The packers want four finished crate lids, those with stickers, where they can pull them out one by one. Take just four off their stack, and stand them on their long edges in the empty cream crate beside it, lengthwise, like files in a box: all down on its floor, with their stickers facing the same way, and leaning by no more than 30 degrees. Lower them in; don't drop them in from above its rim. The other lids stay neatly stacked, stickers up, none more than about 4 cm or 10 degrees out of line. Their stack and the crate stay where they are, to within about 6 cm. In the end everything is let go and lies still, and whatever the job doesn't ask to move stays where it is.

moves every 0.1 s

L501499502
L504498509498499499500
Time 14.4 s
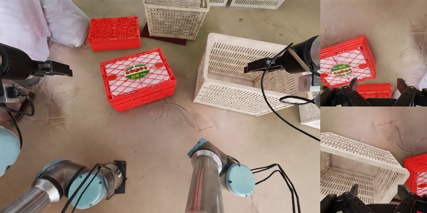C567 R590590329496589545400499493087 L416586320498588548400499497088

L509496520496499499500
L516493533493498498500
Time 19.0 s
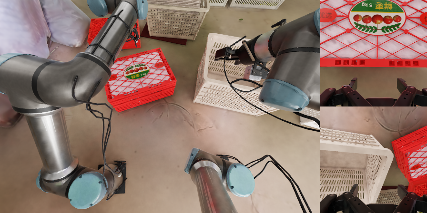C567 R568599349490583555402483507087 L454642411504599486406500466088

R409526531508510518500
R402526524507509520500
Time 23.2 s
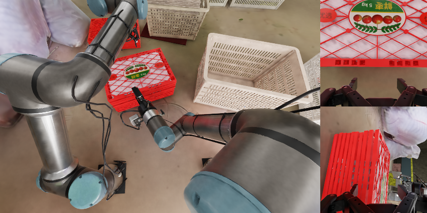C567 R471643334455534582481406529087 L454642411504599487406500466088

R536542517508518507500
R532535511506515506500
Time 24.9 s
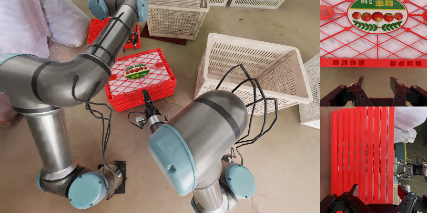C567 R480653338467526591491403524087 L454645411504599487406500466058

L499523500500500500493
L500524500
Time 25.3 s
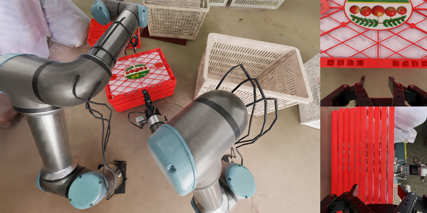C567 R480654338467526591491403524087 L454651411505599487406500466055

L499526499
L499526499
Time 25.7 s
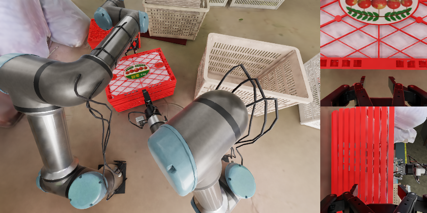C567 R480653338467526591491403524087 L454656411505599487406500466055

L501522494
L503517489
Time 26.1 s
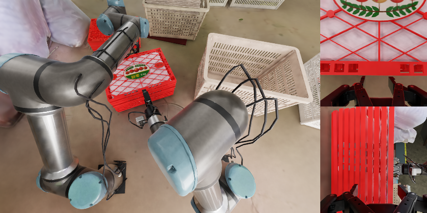C567 R480653338467526591491403524087 L454661409504599486406499466055

L507501480
L508500479
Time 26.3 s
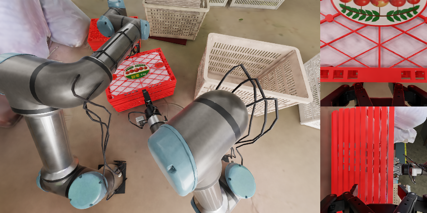C567 R480653338467526591491403524087 L455661407504599486406499466055

L508499478
L508499478
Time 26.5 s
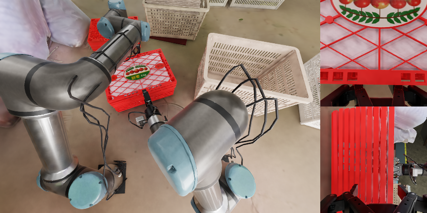C567 R480653338467526591491403524087 L456661404504599487406499466055

L508499478
L506500483
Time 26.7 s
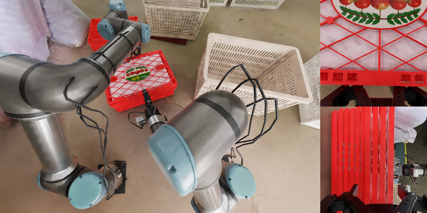C567 R480653338467526591491403524087 L457661402504599487406500466055

L506500483
L506500484
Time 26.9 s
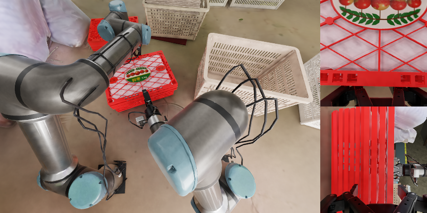C567 R480653338467526591491403524087 L458661400504599487406500466055

L505500485
L505500487
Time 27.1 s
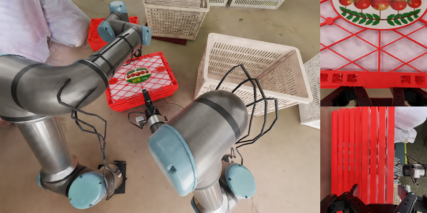C567 R480653338467526591491403524087 L458661398504599487406500466055

L504499488
L502494494
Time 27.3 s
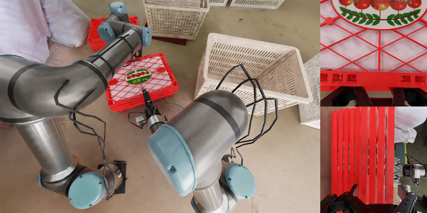C567 R480653338467526591491403524087 L459661397504599487406500466055

L501489498
L499485503
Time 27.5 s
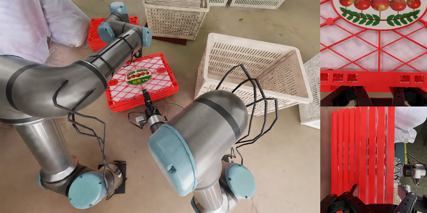C567 R480653338467526591491403524087 L459661397504599486406499466055

L498481506
L498478508
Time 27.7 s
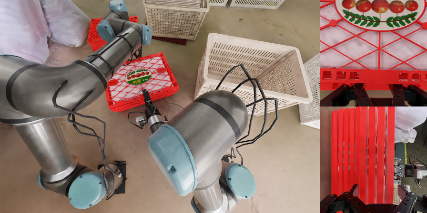C567 R480653338467526591491403524087 L459659397504599486406499466055

L497478509
L497484507
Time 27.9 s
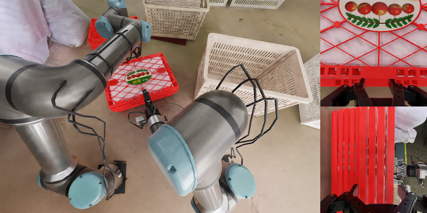C567 R480653338467526591491403524087 L458656398504599487406500466055

L498490504
L498495502
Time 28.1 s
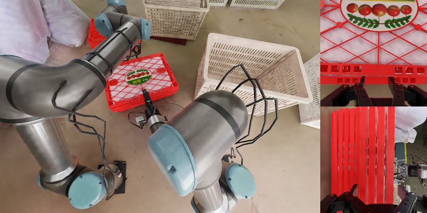C567 R480653338467526591491403524087 L458654399504599487406500466055

L499498501
hold
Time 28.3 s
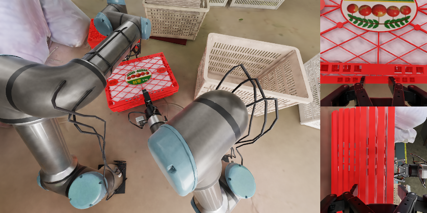C567 R480653338467526591491403524087 L458654399504599487406500466055

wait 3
L494494504500500497500
L477476515500500488500
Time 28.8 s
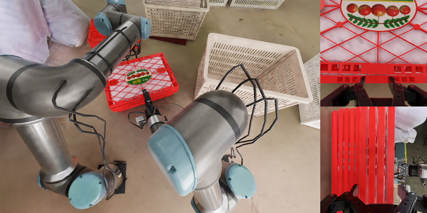C567 R480653338467526591491403524087 L457653400505599487406500466055

L452449528503500477500
L425421539507499466500
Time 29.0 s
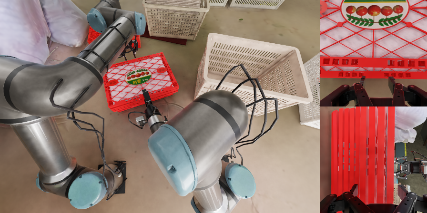C567 R480653338467526591491403524087 L453649402513598487406508466055

L434430533507499471500
L419414534511499467500
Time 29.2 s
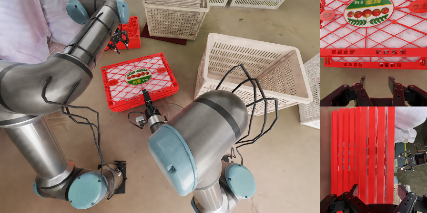C567 R480653338467526591491403524087 L444639407527596490409522466055

L416411529515499469500
L433429521512499476500
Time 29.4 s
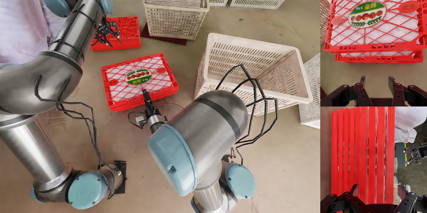C567 R480653338467526591491403524087 L434629410539592495412535467055

L442439516512499480500
L463461509508500488500
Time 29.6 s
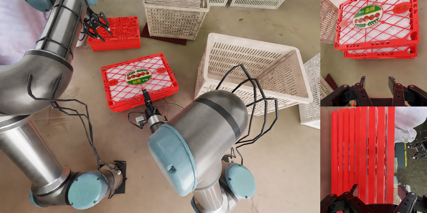C567 R480653338467526591491403524087 L427621412547588500416545469055

L477476505505500493500
L488487503503500496500
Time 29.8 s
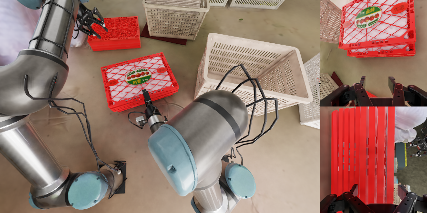C567 R480653338467526591491403524087 L423618413550587503418548470055

L494494501
L498497501
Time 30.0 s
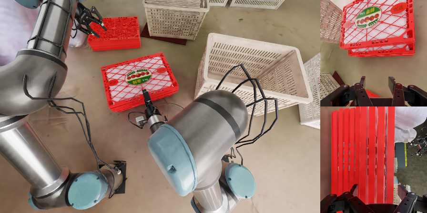C567 R480653338467526591491403524087 L422617413551586503418549470055

hold
hold
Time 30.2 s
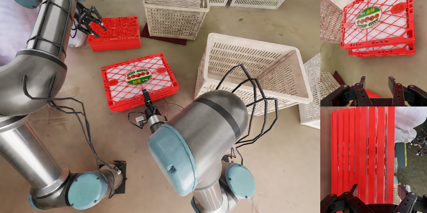C567 R480653338467526591491403524087 L422617413551586504418550470055

hold
hold
hold
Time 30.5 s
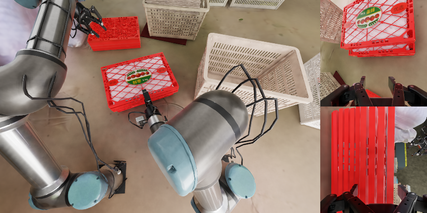C567 R480653338467526591491403524087 L422617413551586504419550470055

R500500500500500500460
R500500500500500500460
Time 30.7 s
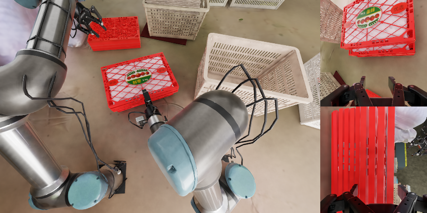C567 R480653338467526591491403524087 L422617413551586504419550470055

R500499500500500500460
hold
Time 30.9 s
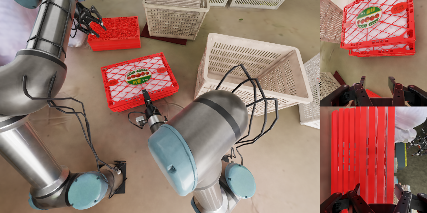C567 R480653338467526591491403524076 L422617413551586504419550470055

R500498500500500500460
R500496500500500500460
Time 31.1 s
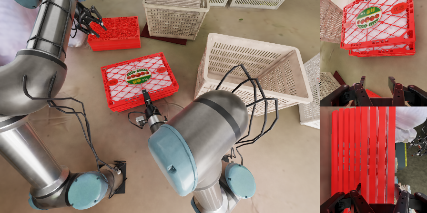C567 R480653338467526591491403524070 L422617413551586504419550470055

R500490499500500500460
R501485498500500500460
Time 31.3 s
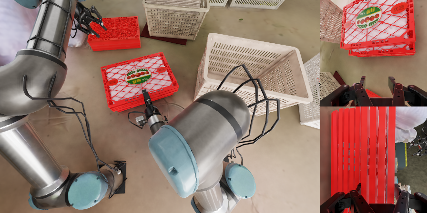C567 R480653338467526591491404525070 L422617413551586504418550470055

R501480497
R501477496
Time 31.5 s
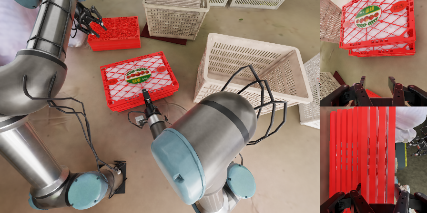C567 R481651338467526591491404525070 L422617413551586504418550470055

R501475496
R501475496
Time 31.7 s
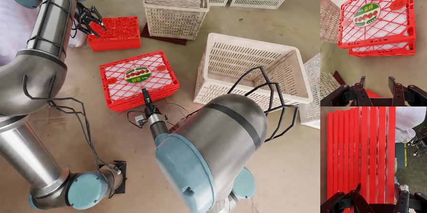C567 R481648337467526591491404525070 L422617413551586504418550470055

R501480497
R501486497
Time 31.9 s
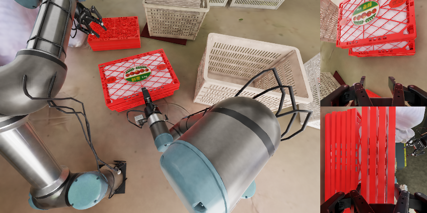C567 R481645337467526591491404525070 L422617413551586504418550470055

R501492498
R501495499
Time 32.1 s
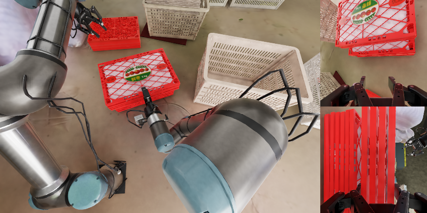C567 R481644337467526591491404525070 L422617413551586504418550470055

R500497499
R500498500
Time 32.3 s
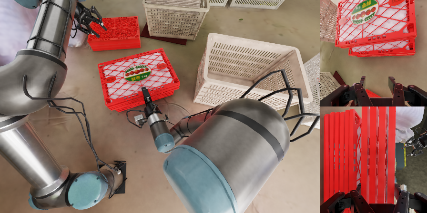C567 R481644337467526591491404525070 L422617413551586504418550470055

hold
hold
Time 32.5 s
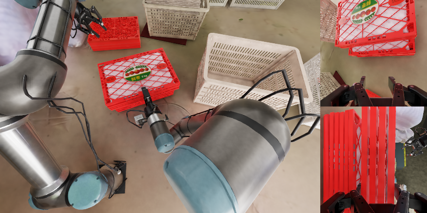C567 R481644337467526591491404525070 L422617413551586504419550470055

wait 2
R501498502
R503493509500501499490
R506484519499501499490
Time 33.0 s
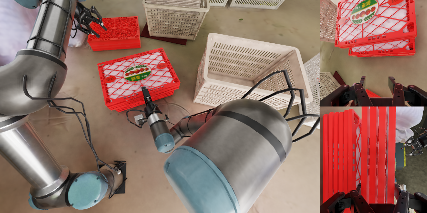C567 R481643337467526591491404525070 L423617413551586504419550470055

R511474532498501498490
R518462543497501497490
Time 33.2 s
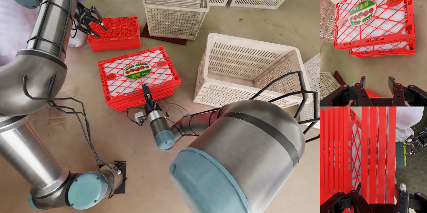C567 R482641340468527591490404525070 L423617413551586504419550470055

R526450552496502497490
R536439557495502496490
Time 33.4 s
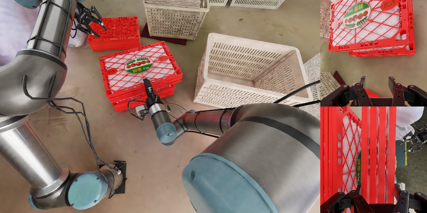C567 R485635347468529590489404527070 L423617413551586504419550470055

R546429558495502497490
R555421555494502497490
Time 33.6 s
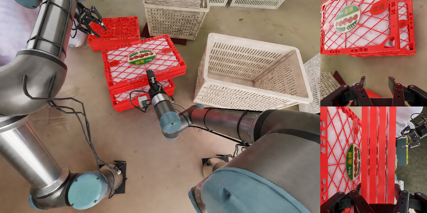C567 R489627354470531590488405529070 L423617413551586504419550470055

R564414549494502497490
R570409539494503498490
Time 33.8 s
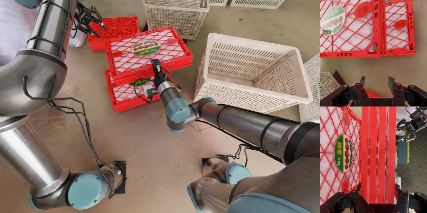C567 R496617360471534589487406532070 L423617413551586504419550470055

R574407527494503498490
R575408514495503499490
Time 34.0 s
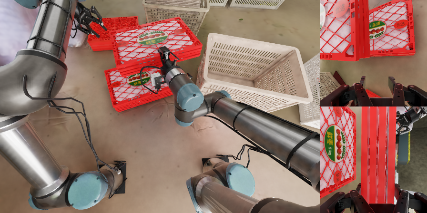C567 R505606365472536589487407534070 L423617413551586504419550470055

R573412502495502500490
R568419492496502500490
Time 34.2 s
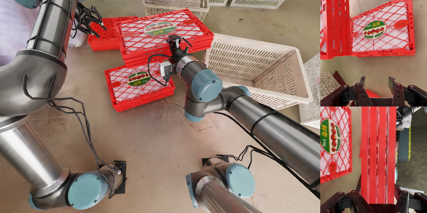C567 R514595366473538588487408536070 L423617413551586504419550470055

R560427484496502501490
R550438480497502501490
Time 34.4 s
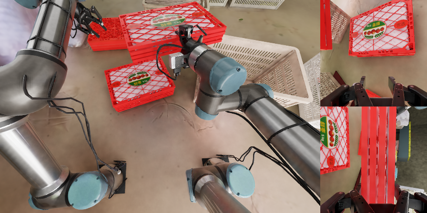C567 R521586365474540588488408538070 L423617413551586504419550470055

R539450480497501501490
R528464483
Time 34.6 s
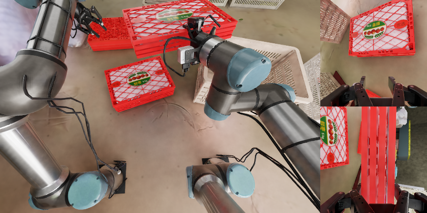C567 R527580362475541588488409539070 L422617413551586504419550470055

R517477489
R510487493
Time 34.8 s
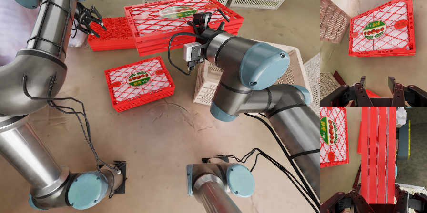C567 R529576360474541587489409540070 L422617413551586504419550470055

R505493497
R503496499
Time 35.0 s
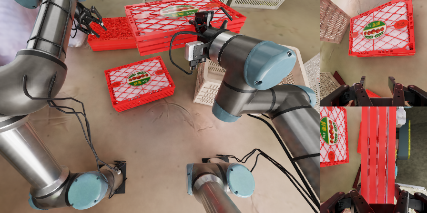C567 R530576360474542587489409540070 L422617413551586504419550470055

R501498500
hold
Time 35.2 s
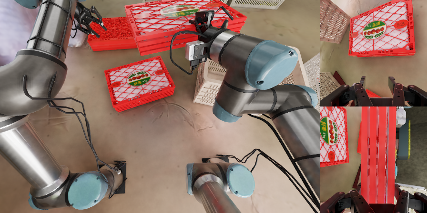C567 R530575360474542587489409540070 L422617413551586504419550470055

hold
R503499502500501500490
R511498507498503499490
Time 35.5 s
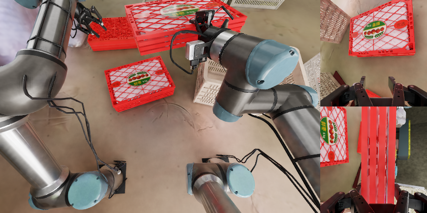C567 R530575360475542587489409540070 L422617413551586504419550470055

R524497514495505498490
R541495522492508497490
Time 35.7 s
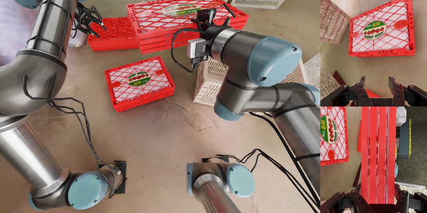C567 R532574361476543587489410541070 L422617413551586504419550470055

R559493528488511496490
R575490531485513496490
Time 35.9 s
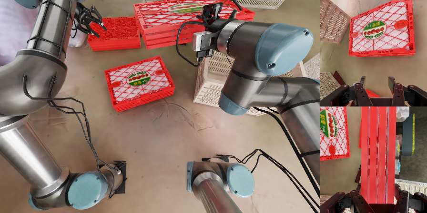C567 R539574365481547586489412546069 L422617413551586504419550470055

R591488531482515496490
R603486526479517496490
